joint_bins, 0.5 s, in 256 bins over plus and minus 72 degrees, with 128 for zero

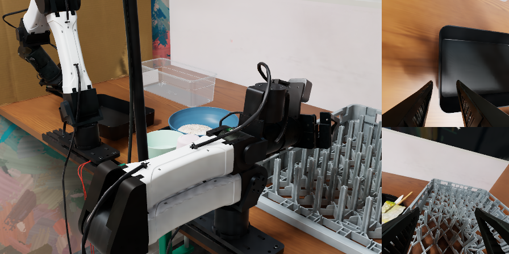R joints -1 0 1 -6 -4 -12, 242 -250 189, 100 2 -9, 3 -98 20, 94. L joints 82 106 65 -50 32 71, 123 550 71, 51 -7 -85, 14 -98 17, 41. Camera -522 -701 546, 63 67 -40, 73 -68 -1

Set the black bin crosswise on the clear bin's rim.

128 128 128 128 128 128 255 128 128 128 128 128 127 108
